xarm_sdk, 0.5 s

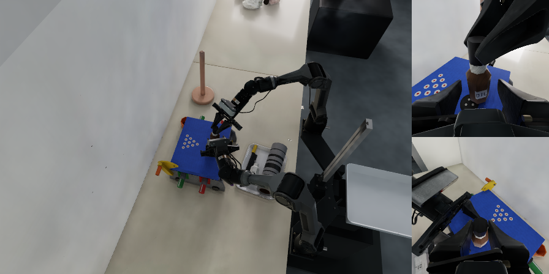R 441 -28 245, 49 66 -57, 81 -59 1, 25. L 435 -12 182, 40 -85 -35, -90 -43 0, 62. Camera 316 639 1234, 13 -52 -84, -97 -25 0
right.set_servo_cartesian([441.3, -28.0, 245.1, 179.2, -55.5, 54.5])
right.set_gripper_position(216)
left.set_servo_cartesian([434.7, -11.7, 182.1, 179.8, -69.8, -64.2])
left.set_gripper_position(531)

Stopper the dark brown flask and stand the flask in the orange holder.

right.set_servo_cartesian([444.4, -33.4, 269.4, 179.6, -55.2, 53.5])
right.set_gripper_position(0)
left.set_servo_cartesian([408.4, 46.7, 214.7, 180.2, -70.5, -64.5])
left.set_gripper_position(529)
